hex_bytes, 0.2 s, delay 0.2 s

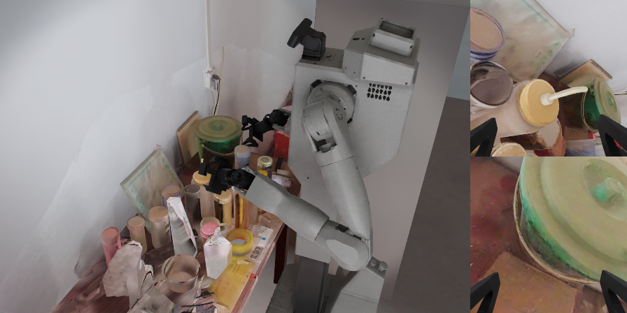R 41 1186 1897, -73 63 27, 3 -37 93, 90. L -100 1080 1461, -62 39 68, 26 -71 65, 90. Camera 1373, 0 56 83, 100 0 0

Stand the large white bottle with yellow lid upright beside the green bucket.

80080080080080080001F84381383174173A95E01C
